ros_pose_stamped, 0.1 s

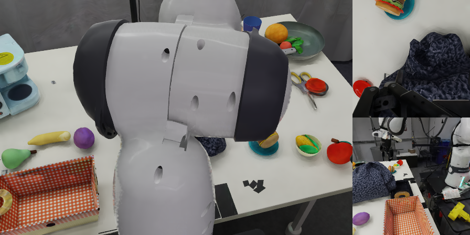R 483 -258 213, 15 -20 -97, -56 79 -25, 88. Camera -175 33 965, 64 -17 -75, -25 -97 0
pose: {position: {x: 0.4827, y: -0.2581, z: 0.2127}, orientation: {x: -0.302, y: 0.945, z: -0.120, w: 0.042}}
gripper: {position: 0.0884}

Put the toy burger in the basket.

pose: {position: {x: 0.4912, y: -0.3067, z: 0.1988}, orientation: {x: -0.265, y: 0.957, z: -0.116, w: 0.035}}
